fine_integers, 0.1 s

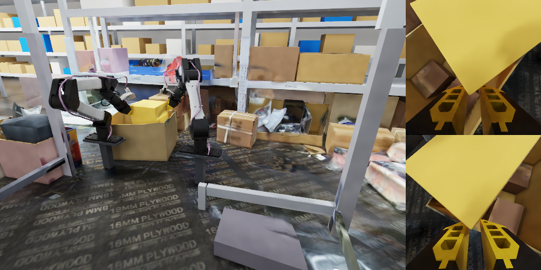R 292 20 300, -41 49 -77, 82 56 -8, 18. L 167 206 290, 51 -43 -75, -66 -75 -1, 17. Camera -907 -541 665, 89 25 -38, 28 -96 0
29173,1998,29969,-11884,-21717,-3238,1755,16698,20588,29023,25514,-9621,9794,1736

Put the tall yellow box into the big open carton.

29230,5648,25996,-11427,-22707,-2462,1612,21111,22507,26813,26250,-9552,10470,1590
